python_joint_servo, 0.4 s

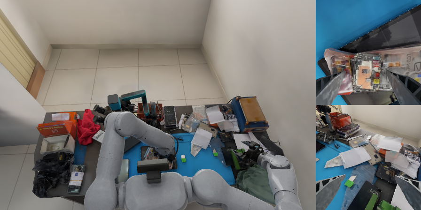R joints -5 32 -26 -90 61 -12 50, 257 -504 164, 72 40 -58, 50 -87 2, 82. L joints 159 102 -132 -102 0 -13 -35, 261 -64 49, 0 0 -100, 47 88 0, 66. Camera -127 -9 1244, 56 -4 -83, -8 -100 -1
right.servo_j([-0.087, 0.555, -0.460, -1.579, 1.067, -0.202, 0.879])
right.gripper.move(0.082)
left.servo_j([2.772, 1.785, -2.305, -1.788, 0.000, -0.231, -0.604])
left.gripper.move(0.066)

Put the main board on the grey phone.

left.servo_j([2.785, 1.790, -2.297, -1.779, 0.007, -0.228, -0.599])
left.gripper.move(0.026)
